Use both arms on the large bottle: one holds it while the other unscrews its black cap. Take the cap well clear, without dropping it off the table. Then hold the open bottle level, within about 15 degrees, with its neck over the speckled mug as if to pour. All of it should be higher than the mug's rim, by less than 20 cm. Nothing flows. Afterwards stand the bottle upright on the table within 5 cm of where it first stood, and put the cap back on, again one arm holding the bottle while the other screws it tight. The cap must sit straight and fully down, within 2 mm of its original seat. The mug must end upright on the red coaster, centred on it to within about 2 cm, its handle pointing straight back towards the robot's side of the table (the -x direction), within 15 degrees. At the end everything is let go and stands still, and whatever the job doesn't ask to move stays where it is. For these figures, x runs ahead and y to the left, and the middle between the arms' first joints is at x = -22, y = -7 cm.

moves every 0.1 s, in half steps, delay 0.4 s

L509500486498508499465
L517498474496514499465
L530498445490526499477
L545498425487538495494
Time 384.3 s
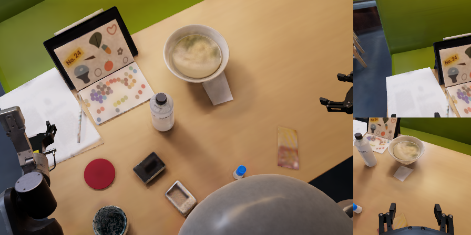C569 R591710348438558552563497578070e642685236 L407741333468558575593505536069e447729212

L544498410486542497500e416424390
L548500407485544499500e416402390
L547510402483546500500
L551516403484546498500
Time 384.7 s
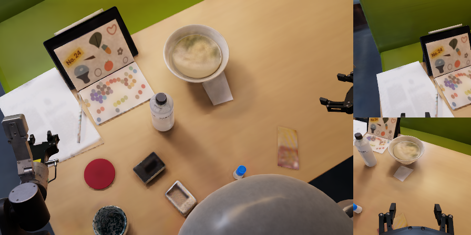C569 R591710348438558552563497578070e642685236 L416740324486563576599502516036e439723202

L549520403484546498500
L551526403484546498500
L551530403484546498500
L552534406482546498500
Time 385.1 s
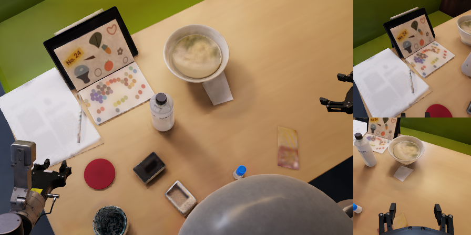C569 R591710348438558552563497578070e642685236 L427740305514570570598499482035e426704183

L546530418484538497500
L537526430488532498500
L524518451492522499500
L516512467494514500500
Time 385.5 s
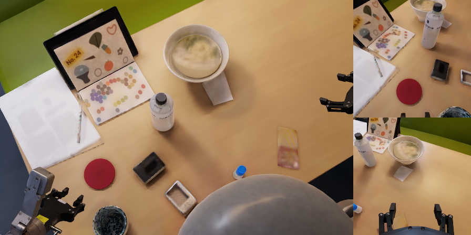C569 R591710348438558552563497578070e642685236 L440745286537576553586493449035e420686174

L508504484496508499500
L502502494
hold
hold
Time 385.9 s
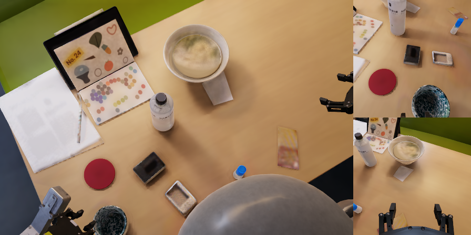C569 R591710348438558552563497578070e642685236 L445749276547578541576488436035e418678172

hold
L504512506
L508524513
L513536524
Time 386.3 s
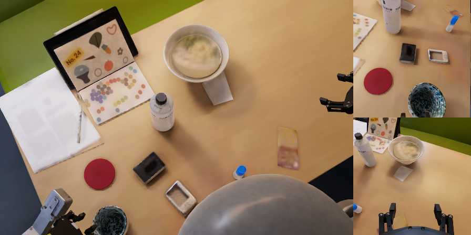C569 R591710348438558552563497578070e642685236 L446749275548578540575488435035e418678173

L517542531
L521540531
L522536529
L518528521
